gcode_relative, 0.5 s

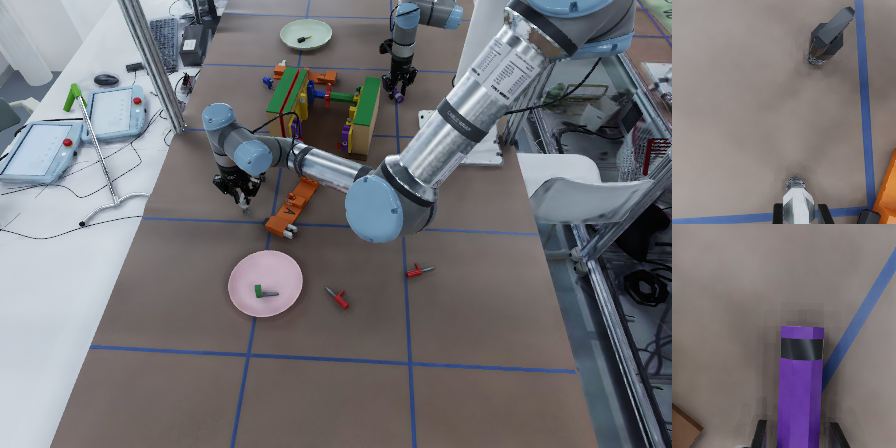R 201 -217 21, 1 1 -100, -89 -46 -2, 50. L 687 356 71, 0 0 -100, -100 7 0, 30. Camera 377 1112 1026, 3 -58 -82, -100 -4 0

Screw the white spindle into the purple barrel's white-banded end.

T1 G91 G1 X0.5 Y-0.2 Z-2.3 A-0.1 B0.1 C0.0 S45.8
T2 G91 G1 X-0.4 Y0.1 Z-2.2 A0.0 B0.0 C0.0 S27.3
